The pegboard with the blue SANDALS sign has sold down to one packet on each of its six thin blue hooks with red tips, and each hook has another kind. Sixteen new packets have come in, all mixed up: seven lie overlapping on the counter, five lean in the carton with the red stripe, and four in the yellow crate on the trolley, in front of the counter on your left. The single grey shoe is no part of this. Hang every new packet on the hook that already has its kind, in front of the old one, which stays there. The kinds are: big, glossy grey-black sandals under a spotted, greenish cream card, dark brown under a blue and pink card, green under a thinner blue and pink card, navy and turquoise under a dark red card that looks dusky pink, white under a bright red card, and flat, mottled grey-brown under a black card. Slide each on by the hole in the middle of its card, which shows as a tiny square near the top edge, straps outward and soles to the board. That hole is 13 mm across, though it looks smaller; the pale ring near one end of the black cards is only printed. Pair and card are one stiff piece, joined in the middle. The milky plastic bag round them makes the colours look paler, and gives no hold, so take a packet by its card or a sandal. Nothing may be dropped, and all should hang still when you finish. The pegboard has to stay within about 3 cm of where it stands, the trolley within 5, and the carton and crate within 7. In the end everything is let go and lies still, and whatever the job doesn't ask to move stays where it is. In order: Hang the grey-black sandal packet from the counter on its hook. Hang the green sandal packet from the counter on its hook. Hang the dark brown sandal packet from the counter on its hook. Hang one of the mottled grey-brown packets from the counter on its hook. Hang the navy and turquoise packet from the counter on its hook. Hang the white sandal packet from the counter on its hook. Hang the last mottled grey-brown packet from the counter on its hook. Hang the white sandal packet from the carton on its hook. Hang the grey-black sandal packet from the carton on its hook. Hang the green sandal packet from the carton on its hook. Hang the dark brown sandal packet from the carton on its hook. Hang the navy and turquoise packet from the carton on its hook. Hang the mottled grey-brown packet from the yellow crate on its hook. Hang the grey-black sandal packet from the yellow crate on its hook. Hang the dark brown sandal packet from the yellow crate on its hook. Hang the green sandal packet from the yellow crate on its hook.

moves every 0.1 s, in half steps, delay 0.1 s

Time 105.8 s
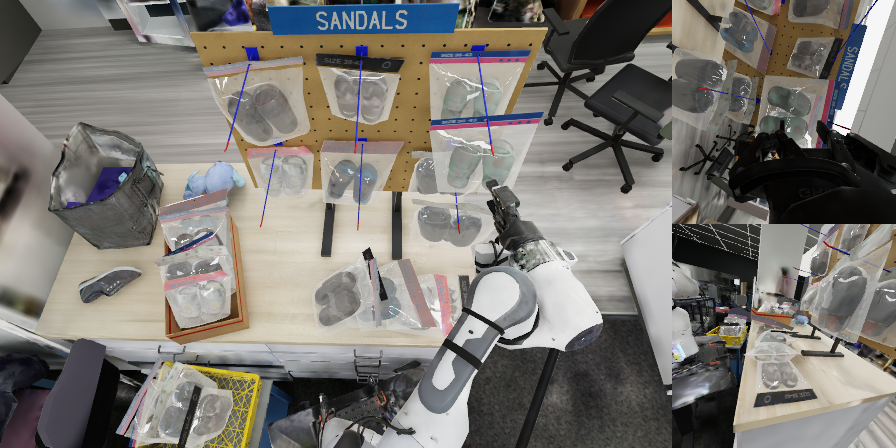C561 R571688372480523595474405518059e504717233

R434570490467492487500
R433570491464492486500
R435568492466494485500
R433566493466494485500
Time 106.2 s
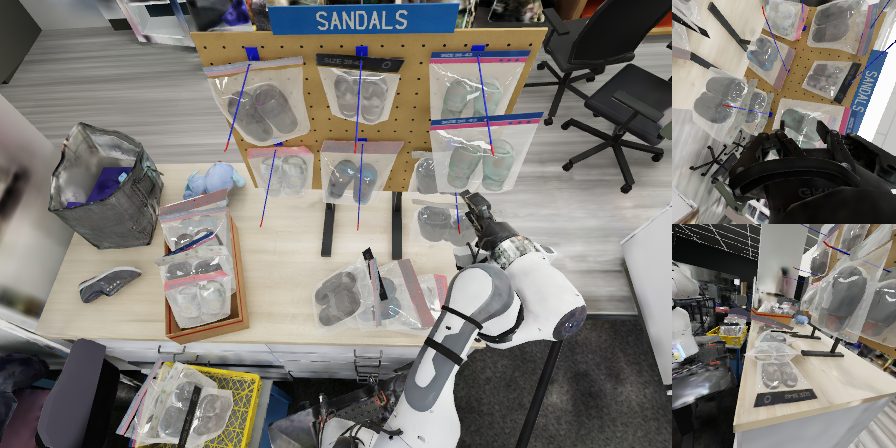C561 R560697371475539589464411529059e502717231

R431564493466496483500
R433562493466496483500
R431560493466496483500
R434558495466496483500
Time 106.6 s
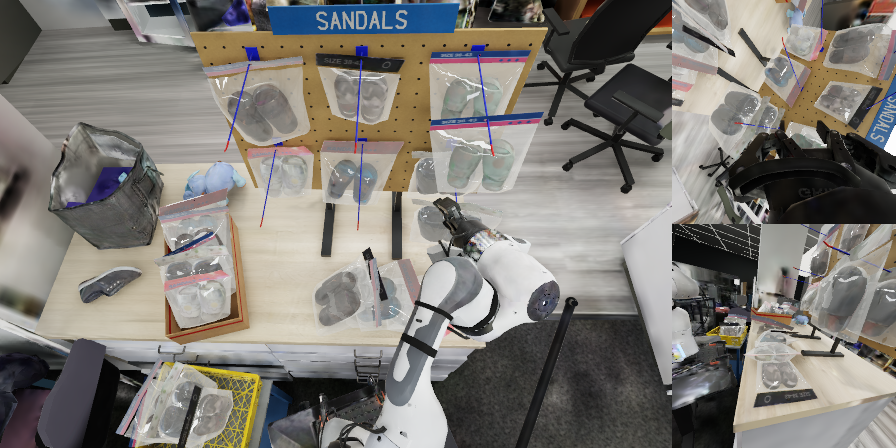C561 R547705371473554580455420539059e499718230

R436558494466498483500
R436558496467498481500
R434556497467498481500
R434554497469498480500
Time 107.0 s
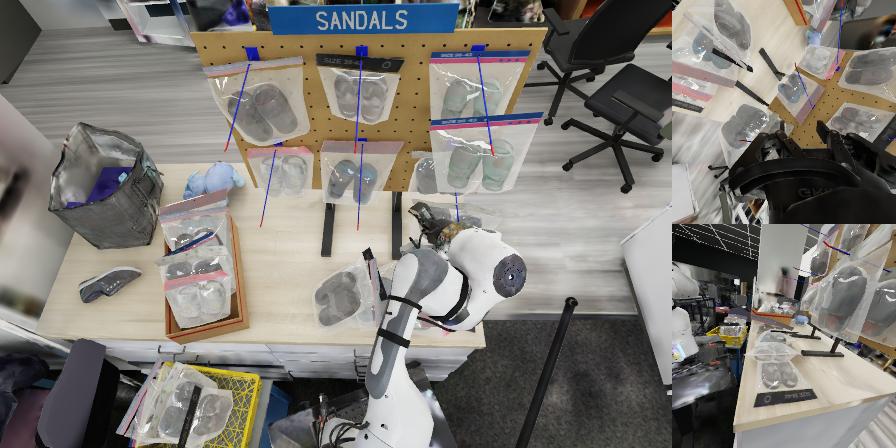C561 R535714371473568568445431548059e498718230

R436554496469496480500
R436554496470496478500
R436554496470496478500
R437556498470494478500
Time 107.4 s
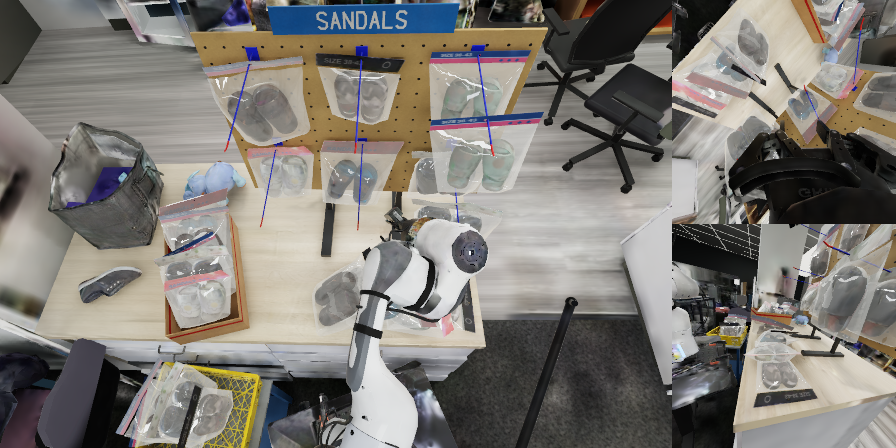C561 R523722369476580555436444553059e496718231

R437558500470494478500
R442560501473494479500
R444560502472494477500
R446562502472492477500
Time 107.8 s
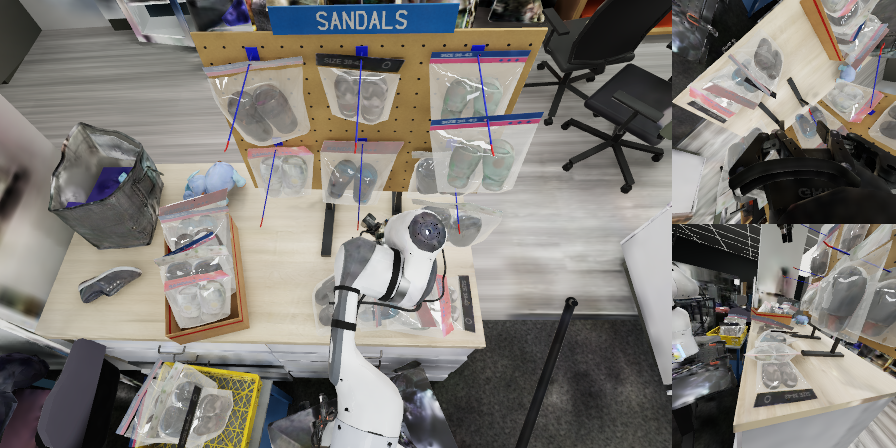C561 R511732367480589541427459555059e494717233

R446562502474492476500
R449564503474492476500
R451566502476490476500
R453566504476490476500
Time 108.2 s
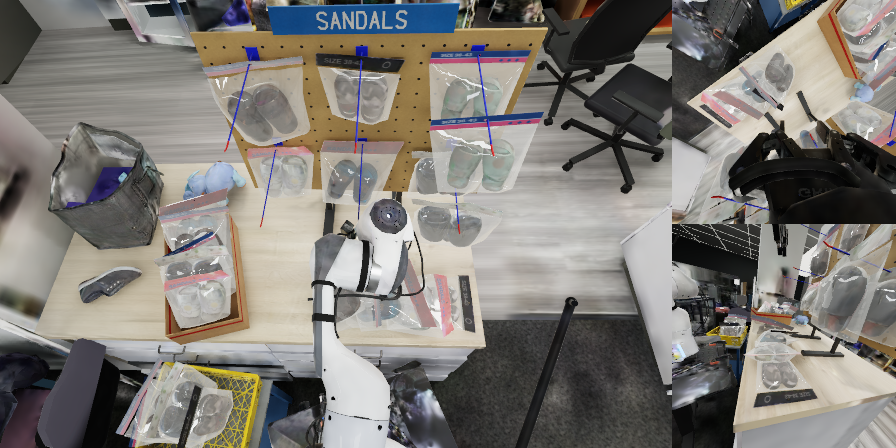C561 R500742366487596526419474553059e494717236

R457570502477490473500
R459574504477488473500
R462572505480490475500
R467576510479488473500
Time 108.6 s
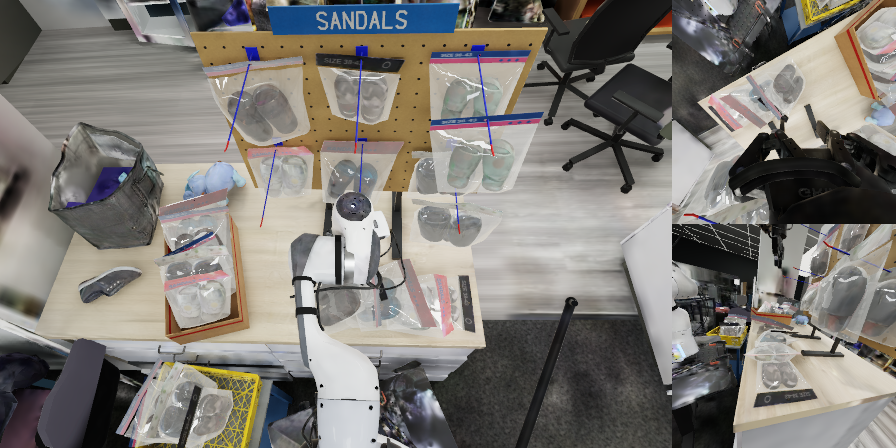C561 R492753364495599513412489547059e494717240

R470578513479486471500
R477572515481488472500
R484576524481488472500
R492580528483486470500
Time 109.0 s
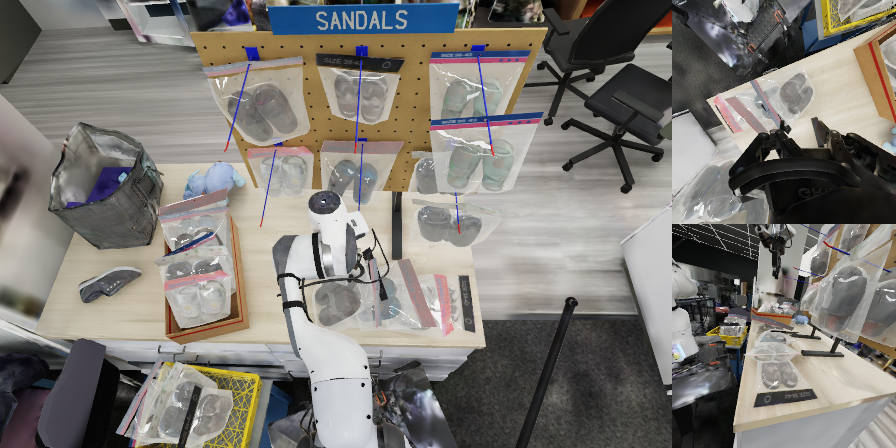C561 R486765363505600501408505538059e494716246

R497574530485488471500
R507578538485486471500
R515578543484486469500
R520574546486488469500
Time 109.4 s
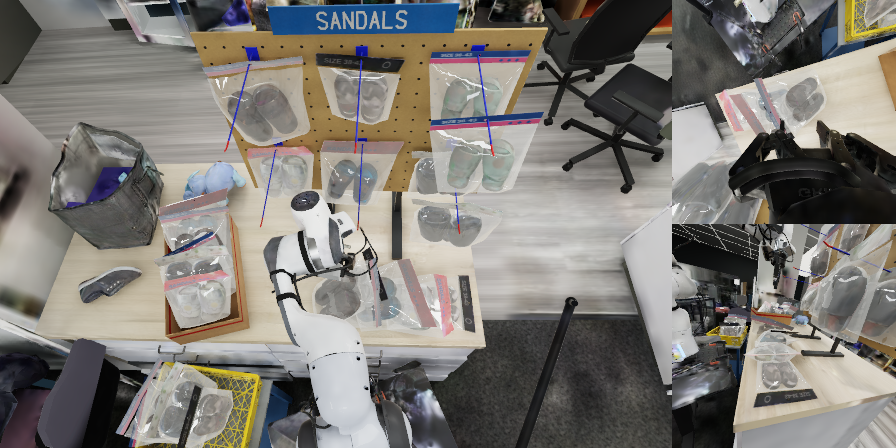C561 R485777365518598491406520528059e495717254

R526574551486488469500
R529572556486488469500
R532568557488488468500
R535568561488488468500
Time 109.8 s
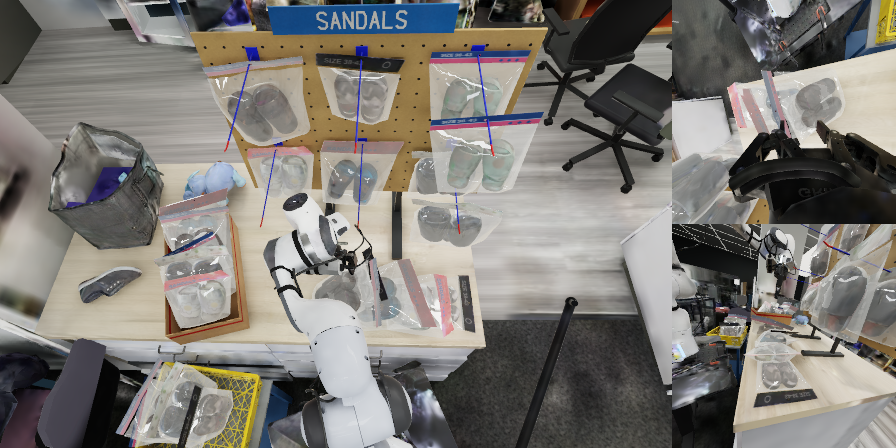C561 R489790369532593484408535517059e497718264

R535570562488488468500
R535566562490488467500
R535568562490488466500
R533566561490488467500
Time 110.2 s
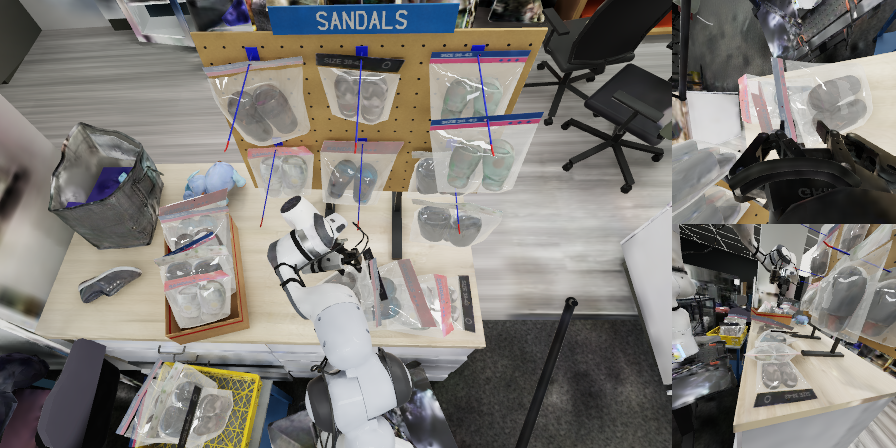C561 R495802374547586478413549506059e498722276

R528560558493488469500
R520542552497492476500
R517532549499492477500
R516522545502494479500
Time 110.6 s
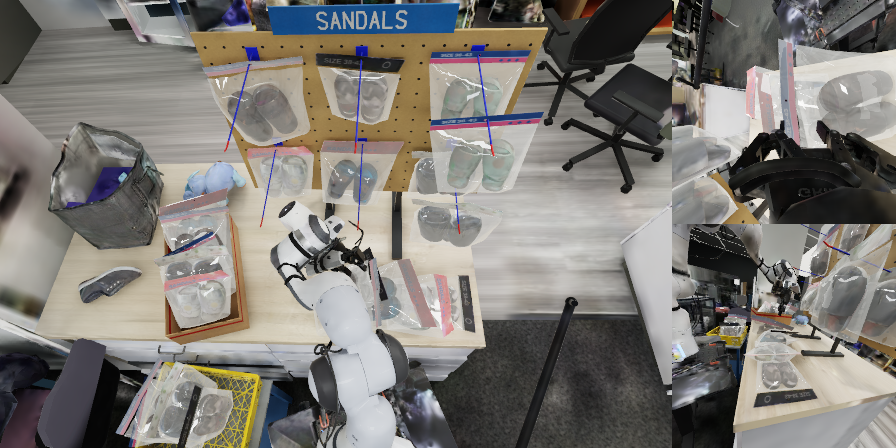C561 R500812378558577475420559496059e498727286

R515518542502494480500
R514516540503494482500
R511514536504496484500
R508510535506496486500
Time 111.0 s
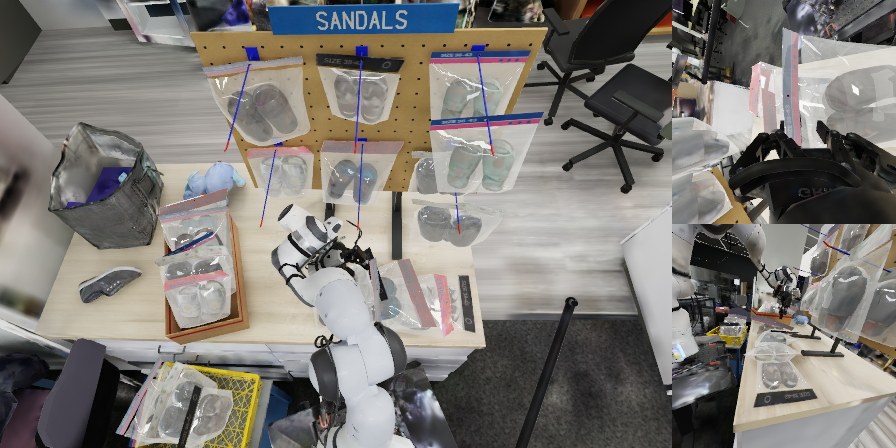C561 R502816380564573475424564491059e498729291

R508508535506496486500
R507508536506496486500
R507508536506496486500
R506506534507496488500
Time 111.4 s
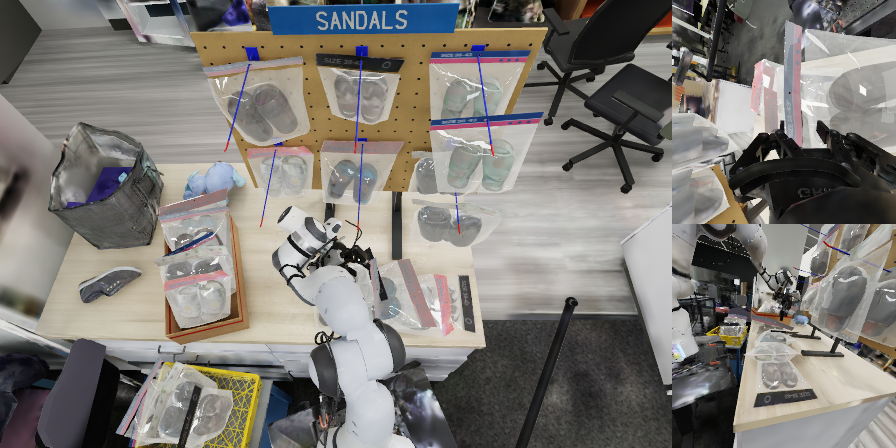C561 R504818381567570475427567488059e498731293

R503502532507498489500
R502498529508498491500
R500494527508500493500
R500494527508500493500
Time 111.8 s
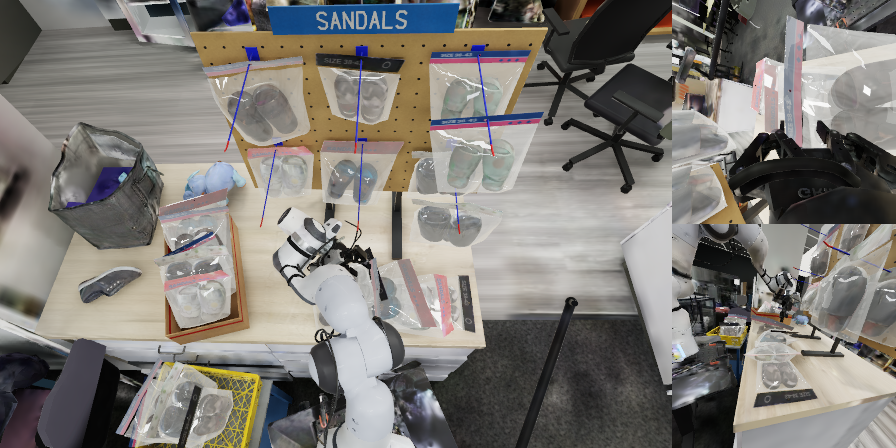C561 R504819382569568475428568487059e497732295

R500494527508500493500
R499496523508500493500
R496500516505500496500
R498502507
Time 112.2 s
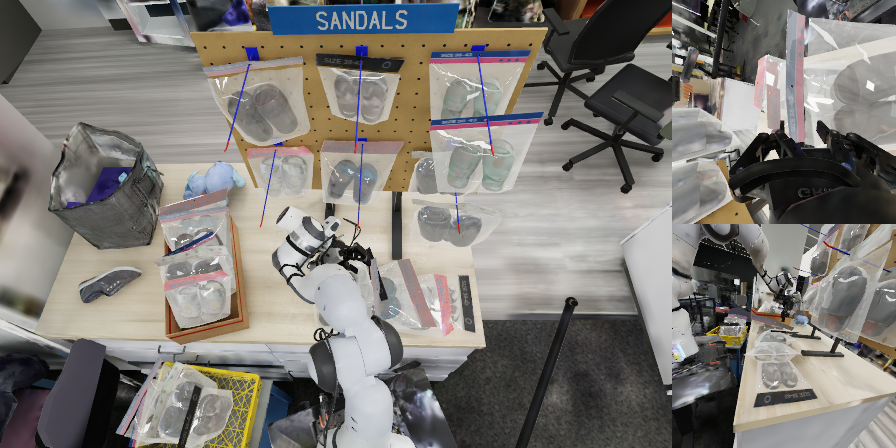C561 R504818384571567477430570489059e497733295

hold
hold
hold
hold
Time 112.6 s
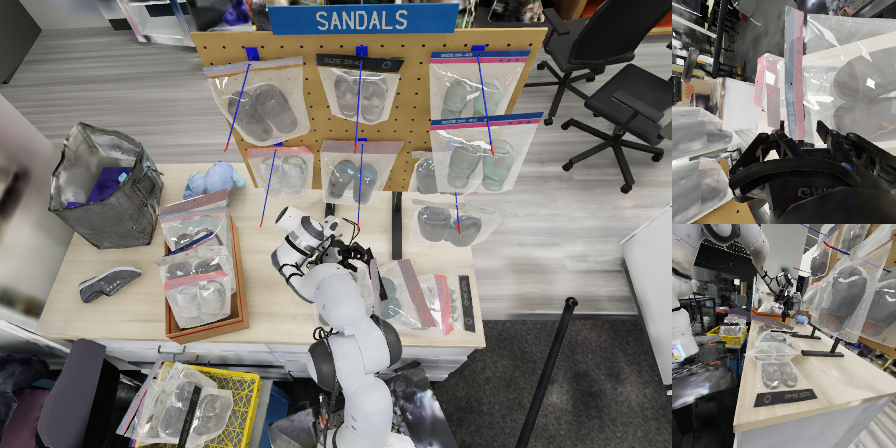C561 R504819385571567477430571489059e496733296

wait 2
R499496496496496499500
R499494496494494500500
R498490492485486498500
R497486489479478498500
R497482484470470497500
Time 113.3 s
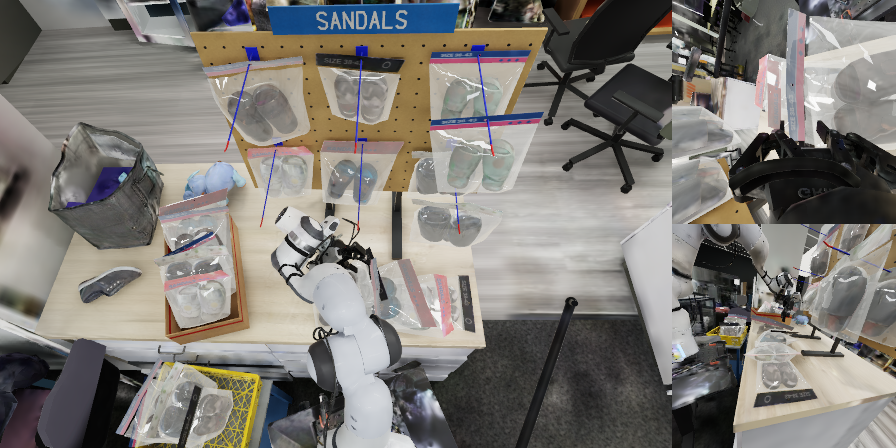C561 R504818385572566477431571486059e496733296

R496480480463466496500
R496478474458464498500
R498478471456462499500
R501480468456460499500
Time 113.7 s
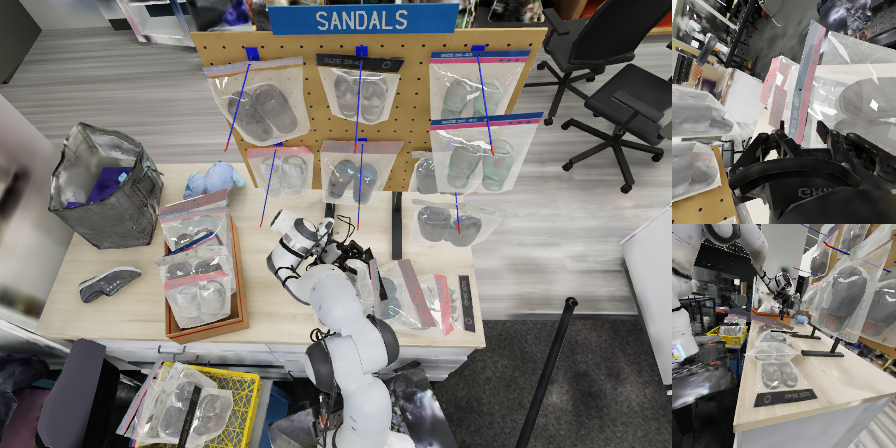C561 R504815383576561477435568465059e495733296

R502480466456460499500
R503480461456460499500
R504478457454460499500
R505480455454460501500
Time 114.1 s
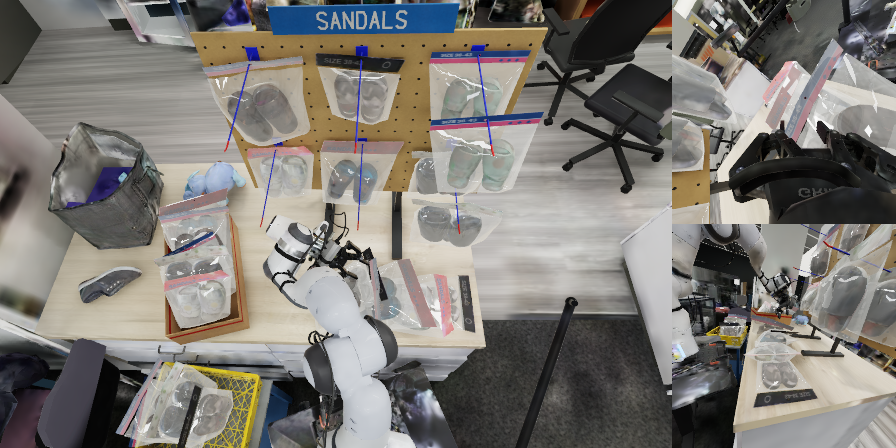C561 R503814379580556478444558441059e494732294

R505480453454460501500
R505482448454460501500
R505484446454462501500
R507486446453462504500
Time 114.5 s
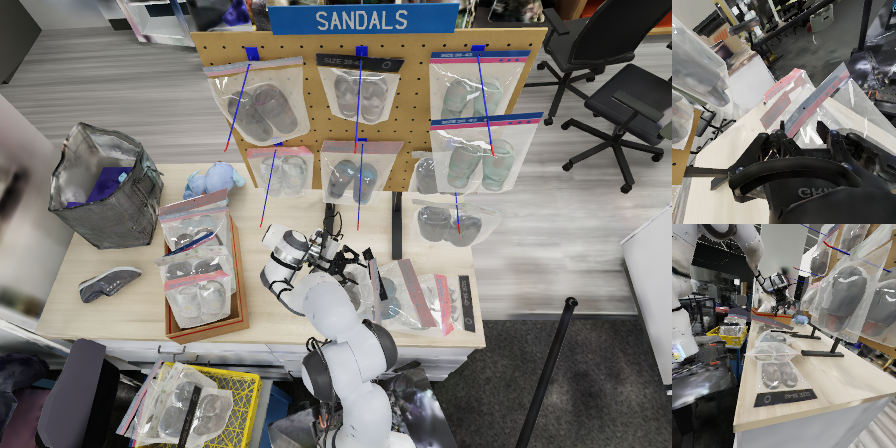C561 R503812374583552480455543422059e493730291

R507488446453462504500
R507488446454464506500
R504488444454464506500
R503488447452466506500
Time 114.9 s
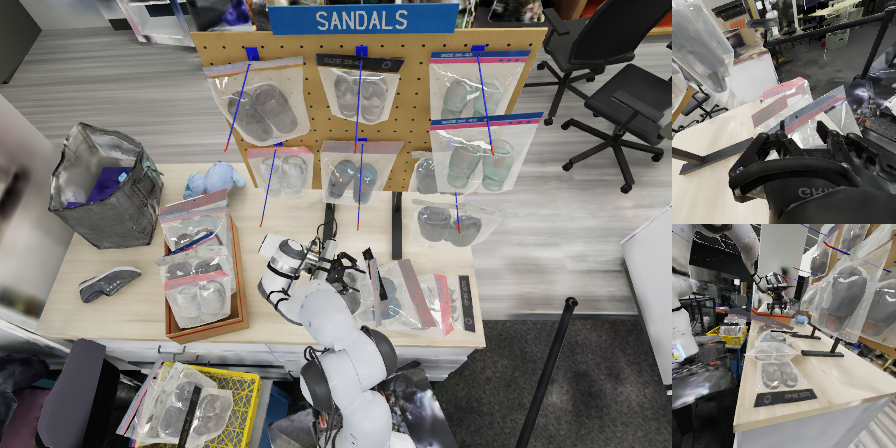C561 R503811368586548482468523408059e493727286

R502488445452468508500
R503488447450468507500
R500486446450470507500
R500484446450472507500
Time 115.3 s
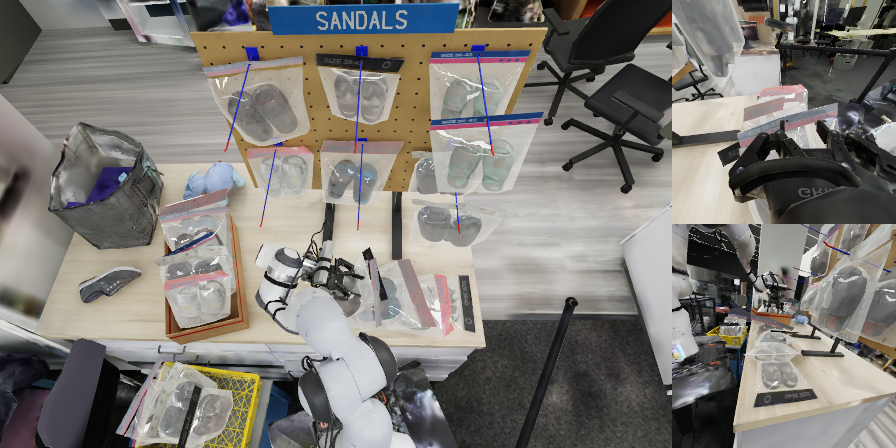C561 R502809363588545485483500402059e493725281

R500484446449474505500
R501482448449474503500
R500484450449474503500
R500486450449474503500
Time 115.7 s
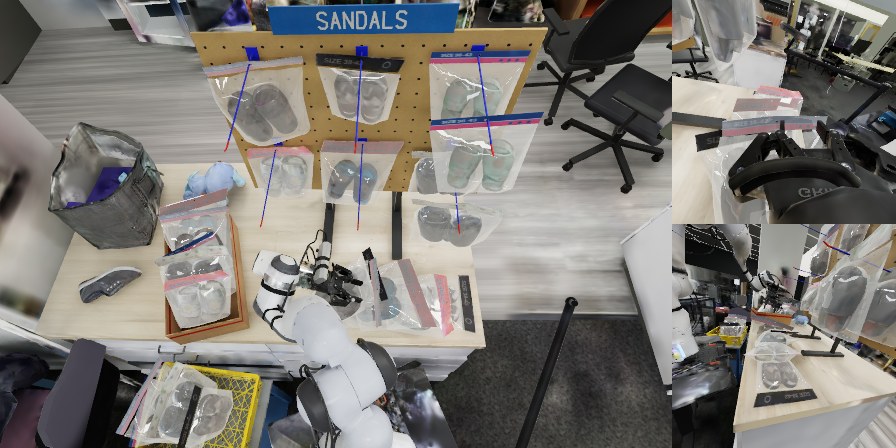C561 R502807358590542486495477403059e492723278

R500486452449472503500
R502488451448472501500
R505488453448472501500
R505492455450470500500
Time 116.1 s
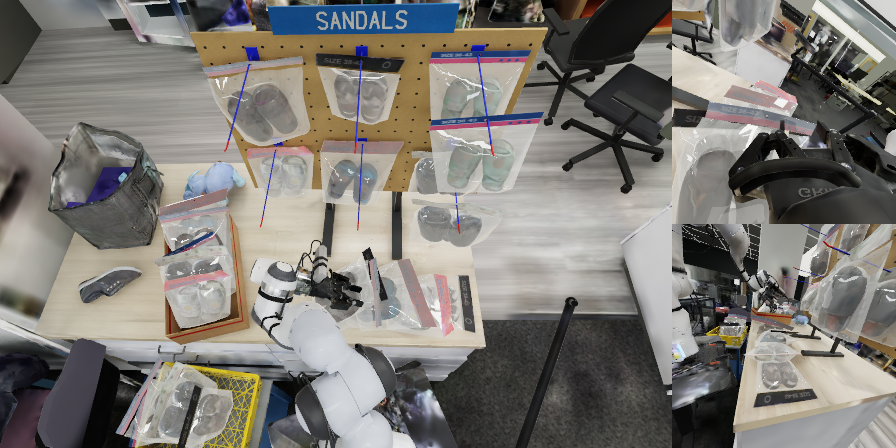C561 R502806353592538487507454412059e492722274

R506494457450470500500
R509496460450468500500
R509500462450466500500
R509506468452466502500
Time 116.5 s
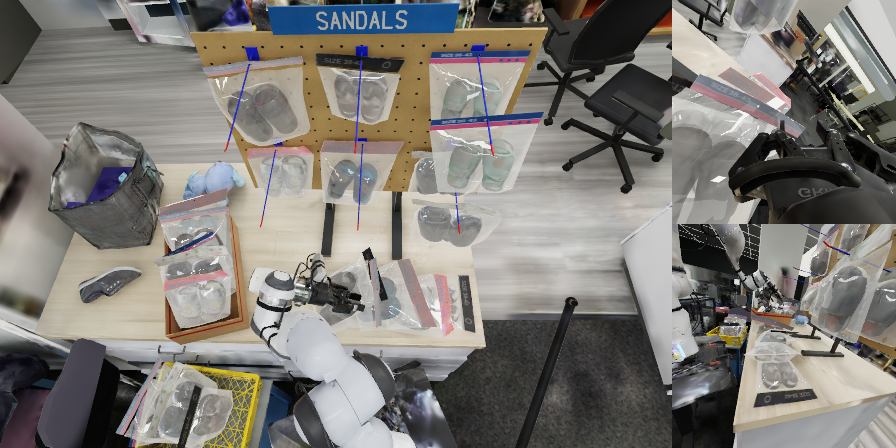C561 R503805348593534489516434427059e491720270

R510508472452464502500
R511512476452464502500
R512514478453464504500
R511516482451464504500
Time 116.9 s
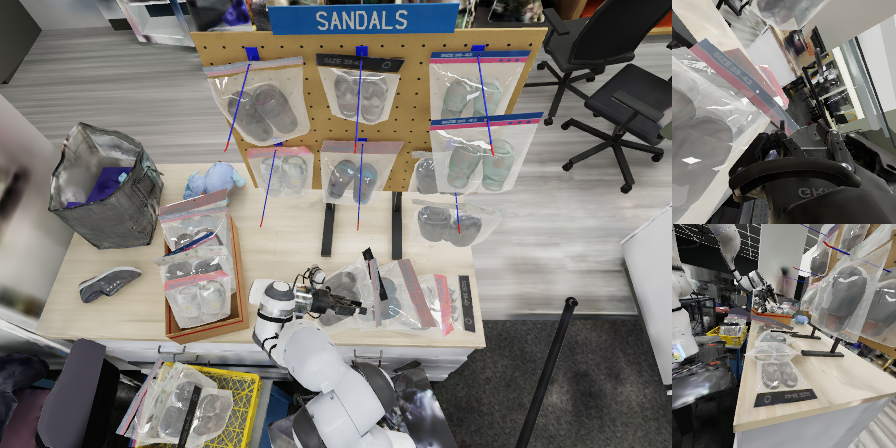C561 R504807345594533494525419447059e491719265

R510518484451464504500
R509520489451464504500
R510522491452464506500
R509522495454468507500
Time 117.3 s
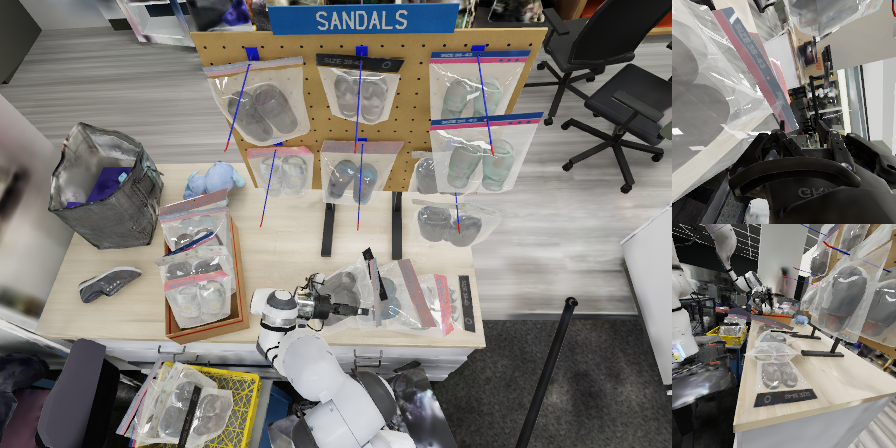C561 R505810343594534500532410472059e491718261

R508520498456470507500
R508516498464474507500
R508518500466476506500
R509518502466476506500
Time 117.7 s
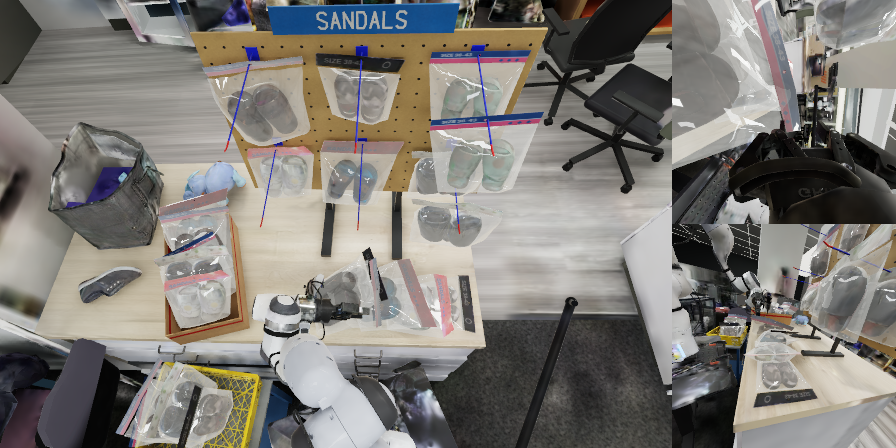C561 R505812343593536504537407494059e491718258

R506514500475482506500
R506512500478484504500
R504510501483486505500
R504508499487488504500
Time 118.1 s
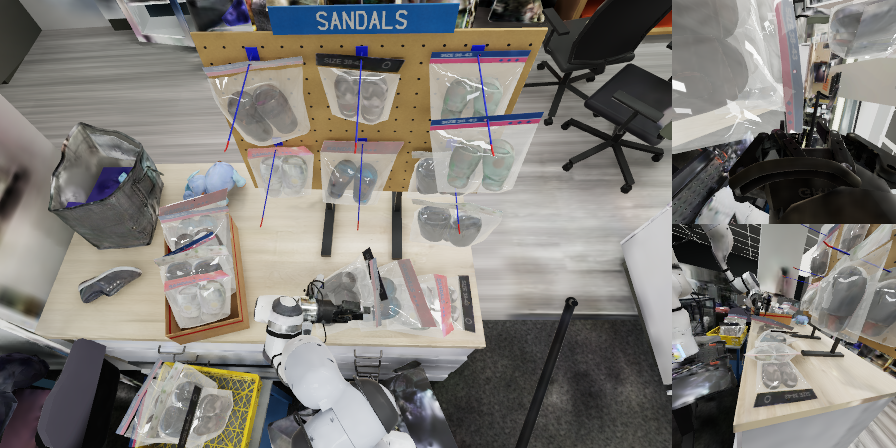C561 R505814343592538505538408507059e491717257

R504504499490490503500
R504502499495492504500
R502502499495492504500
R504502499497492503500
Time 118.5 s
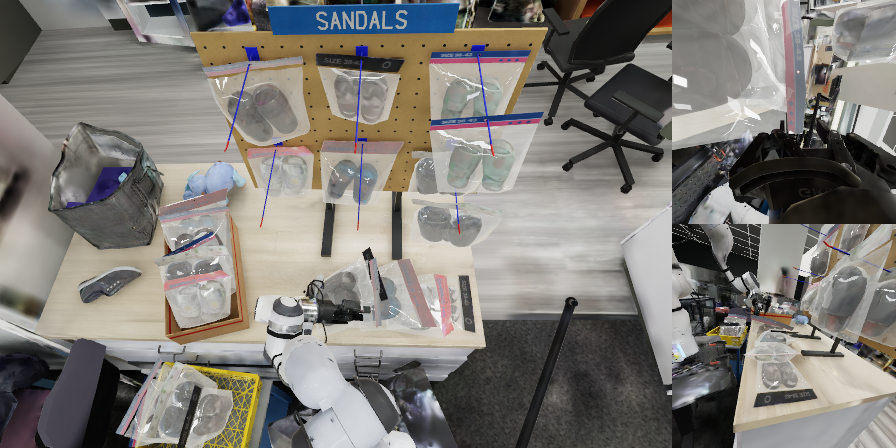C561 R505815343592539505538408511059e491717257

R503500497497494503500
R503498497
hold
hold
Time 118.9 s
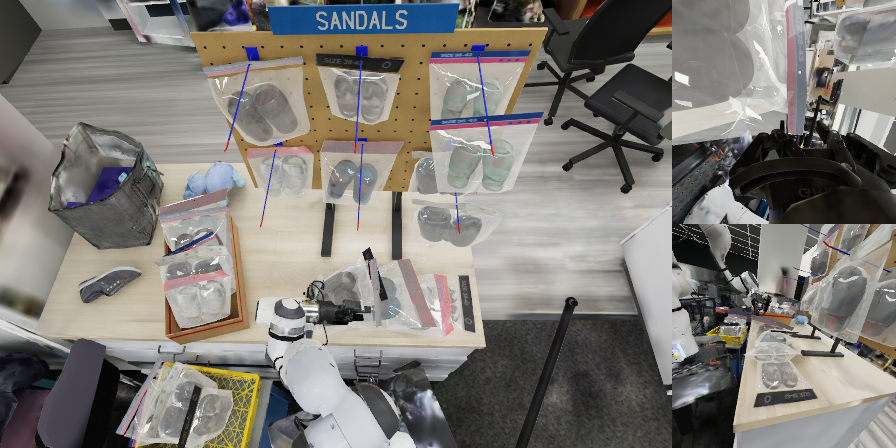C561 R506815343591540508539409513059e491717255

hold
R498504501
R498504501
R498504501
R507510502
R516516504
R531526507
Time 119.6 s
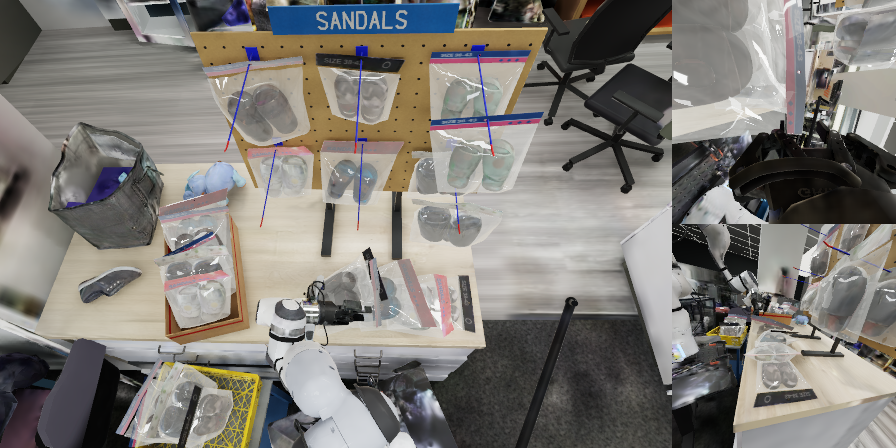C561 R507815343591541508540409513059e491717254

R541530511
R543530512499502498500
R541526511
R536522508
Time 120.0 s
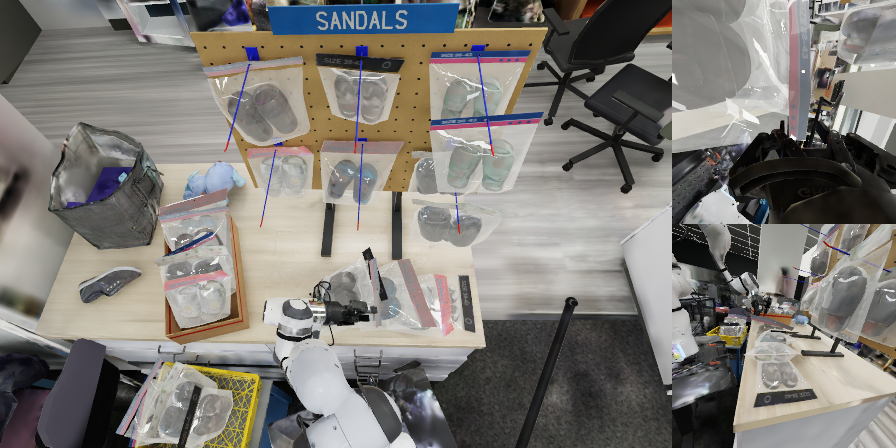C561 R511818344591541507539409514059e492717254

R530520508
R525516507
R523514508
R519512507
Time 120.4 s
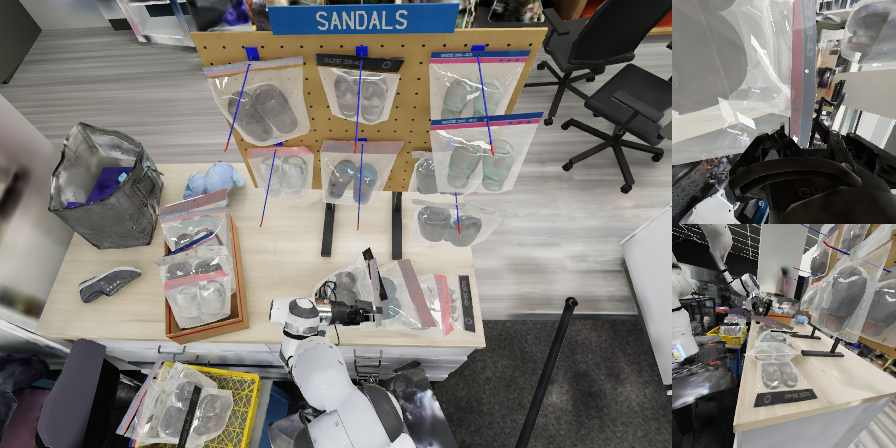C561 R515820344591541507539409515059e493717255

R519512507
R521512506
R519512507
R514510506506502498460
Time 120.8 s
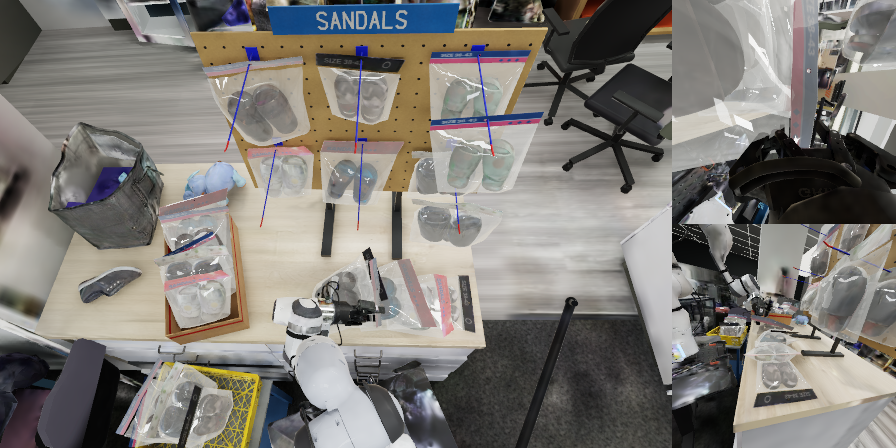C561 R517821345591541507539409516059e493717256

R510508505506502498460
R507508504506502498460
R506508505506502498460
R506508505506502498461
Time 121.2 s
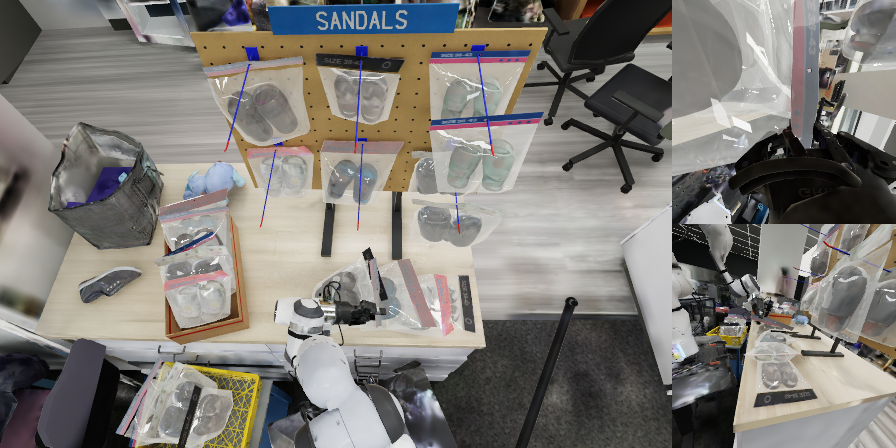C561 R518821345591540507539409515039e493717256

R506506505504502499461
R504506505504502499461
R501502504
hold
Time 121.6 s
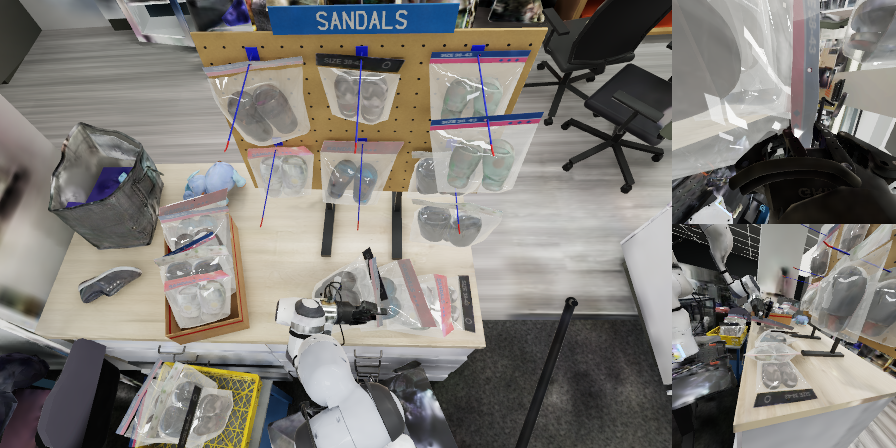C561 R519822345591540507539409513039e493717257

hold
R497498503
R496498501
hold
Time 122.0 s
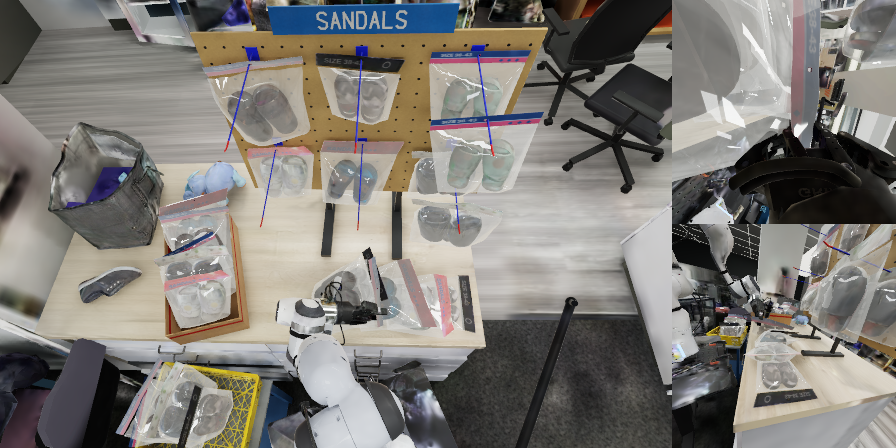C561 R519822345591540507539409513039e493717257

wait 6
R499490498
R498484499
R489462499
R483442499
R474416495501500502490
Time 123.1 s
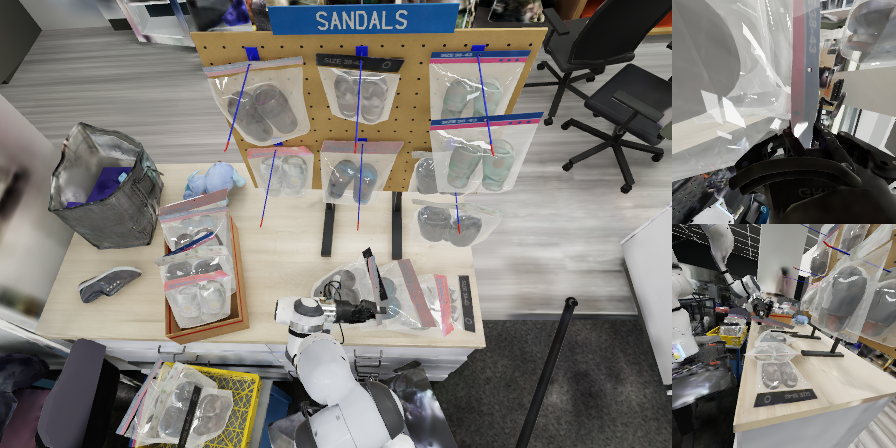C561 R518821346592539507538408512039e493717257

R466394489501502504490
R463390480511502507490
R460394472518504511490
R466414462528504517490
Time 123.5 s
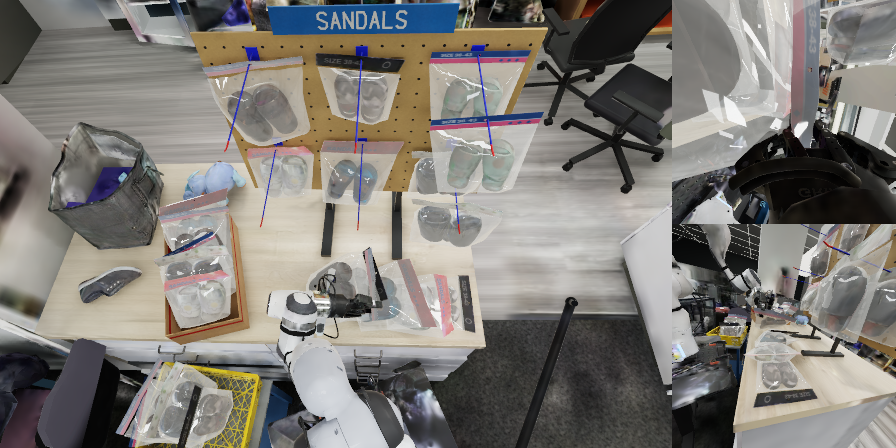C561 R514810347591540508539408508039e492717251

R470430455535506519490
R473444452542508521490
R474456449547508524490
R473464452550508527490
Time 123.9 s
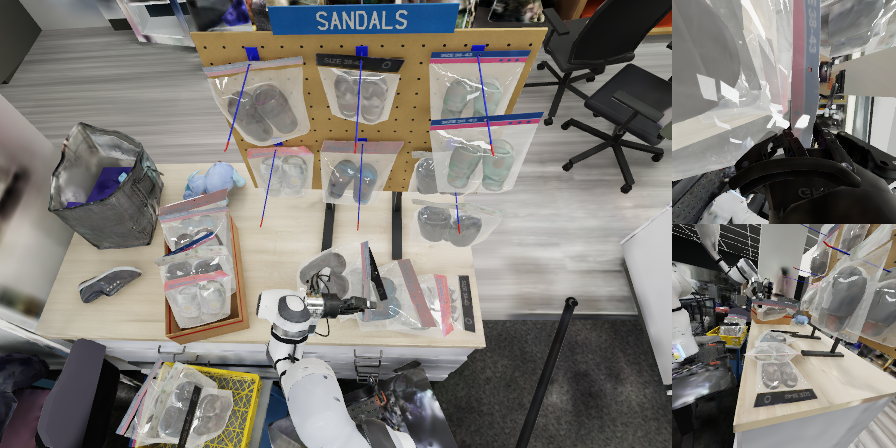C561 R509799344589544511545411491039e492717238

R474464454552508528490
R472464456553508530490
R471462459553508532490
R468462464554506534490
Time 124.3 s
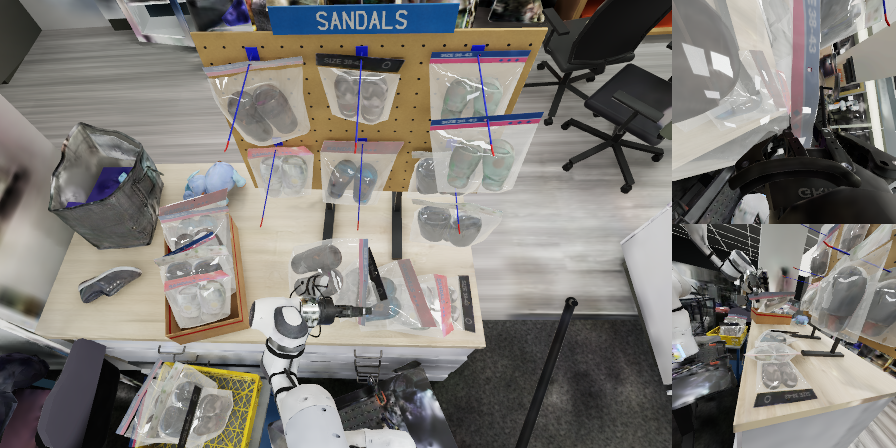C561 R505794339585550517553421469039e493719225

R467462466552506534490
R466462469551506537490
R464462471551506537490
R463462475551506539490
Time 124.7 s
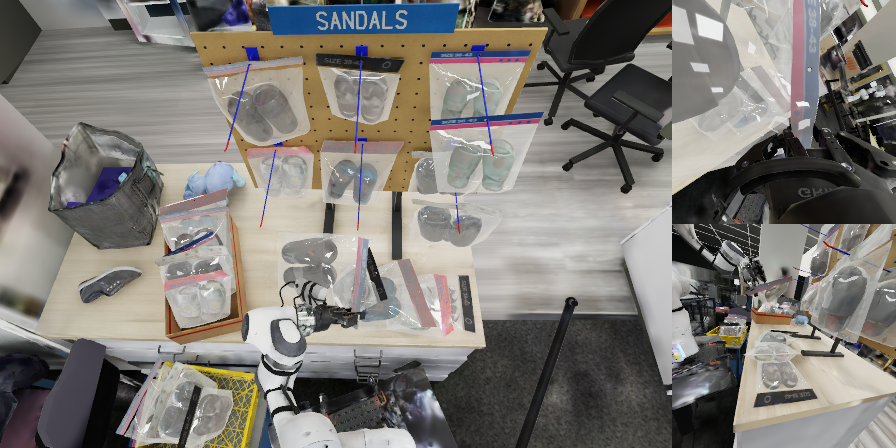C561 R499787336579556526560439449039e496724212

R462462478549504539490
R459460481548504542490
R457458484549504544490
R456456486547504544490
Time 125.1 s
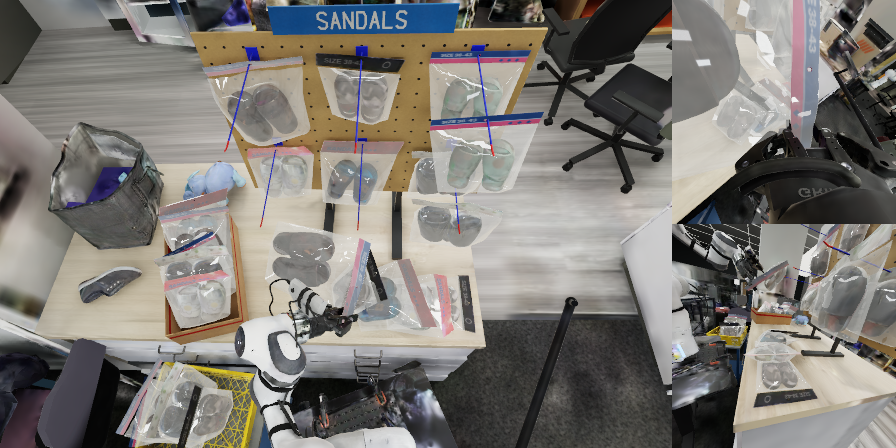C561 R492780333570560538566465434039e499730201

R455456489547504544490
R453454491545502547490
R450452494545502547490
R451450496543502548490
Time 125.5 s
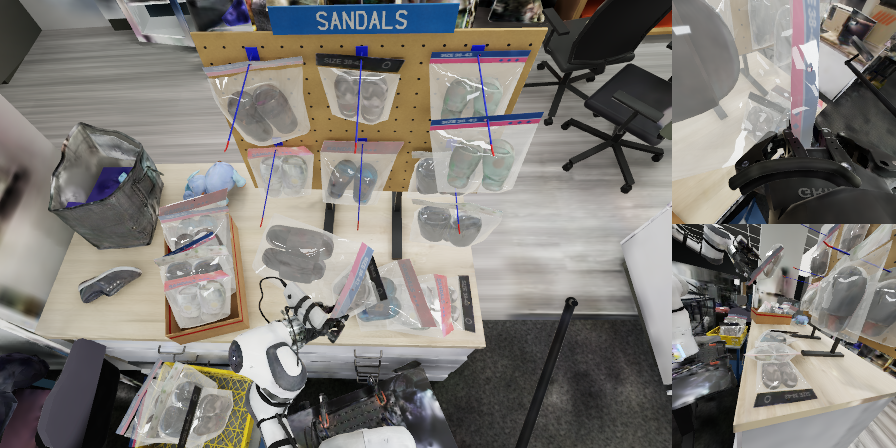C561 R486774333561563548568489428039e501734195

R449448498543502548490
R448446501542500548490
R449442503540500551490
R447440505540500551490
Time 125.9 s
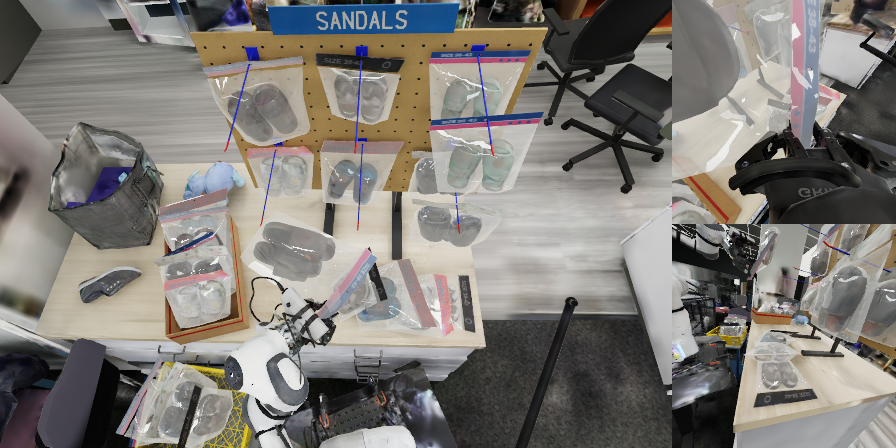C561 R479766333550563560566517427039e503739189

R447436505538500551490
R446432508538498551490
R446430508538498551490
R448426509536498552490
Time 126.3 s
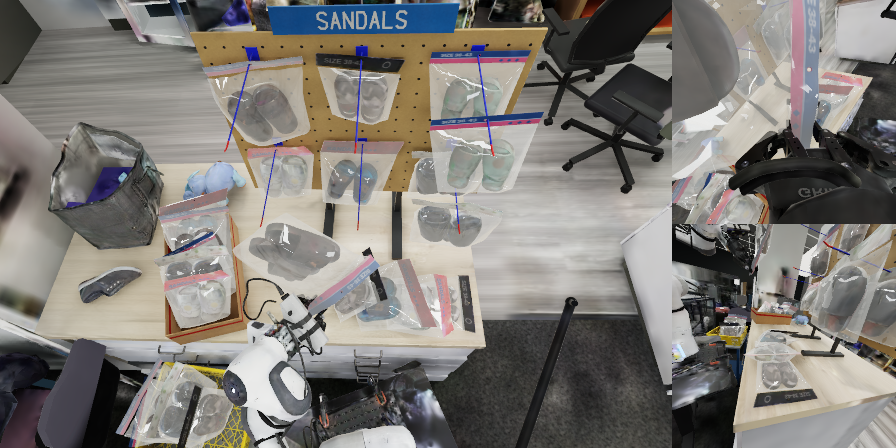C561 R472758335538560571558544431039e504742186

R450426509536498552490
R453422510536496552490
R453420512536496552490
R457418511534496550490
